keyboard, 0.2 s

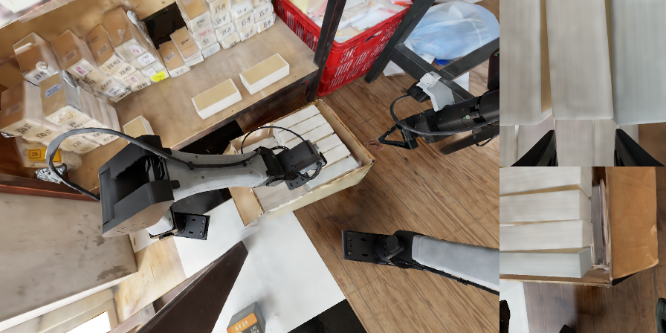R 327 426 210, -35 91 21, 89 24 39, 98. L 91 562 152, 43 88 19, 40 0 -92, 39. Camera 567, -14 94 30, 99 15 0

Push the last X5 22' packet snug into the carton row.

L> a27 r38 w2 i1 l3 z42
